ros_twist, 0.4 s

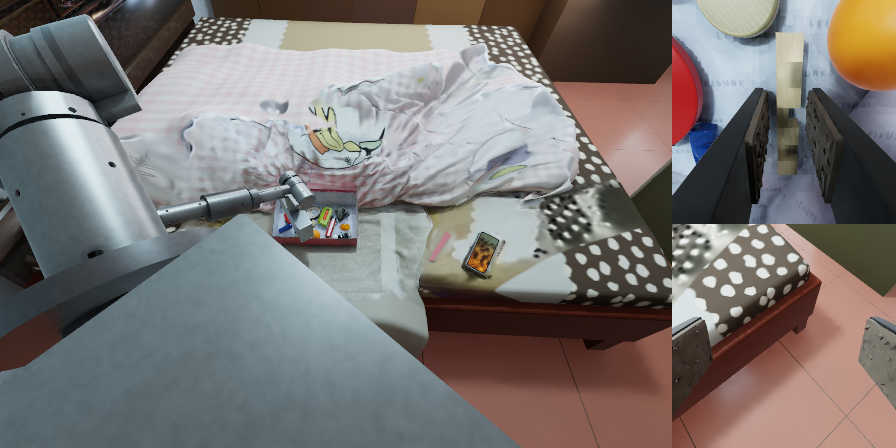R 729 -409 272, 74 -1 -68, -1 -100 0, 78. L 454 560 26, 10 9 -99, -32 -94 -12, 19. Base. Head 42 53. Camera 68 41 914, 45 41 -80, 67 -74 0

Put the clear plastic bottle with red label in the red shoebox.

right_twist: {linear: {x: 0.000, y: 0.000, z: 0.000}, angular: {x: 0.00, y: 0.00, z: 0.00}}
right_gripper: {position: 0.078}
left_twist: {linear: {x: 0.002, y: -0.023, z: 0.117}, angular: {x: -0.01, y: -0.02, z: -0.04}}
left_gripper: {position: 0.026}
cmd_vel: {linear: {x: 0.000, y: 0.000}, angular: {z: 0.000}}
head: {pan: 0.00, tilt: 0.00}
